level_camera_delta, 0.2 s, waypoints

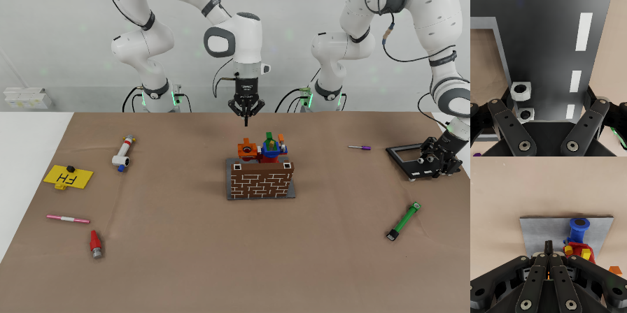R 44 719 695, 1 94 -34, 100 0 3, 0. L 725 860 593, -22 95 -22, 16 -19 -97, 81. Camera 876, 1 80 60, 100 -1 0

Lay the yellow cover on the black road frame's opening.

R474504497500501500499 L498474500500500500460
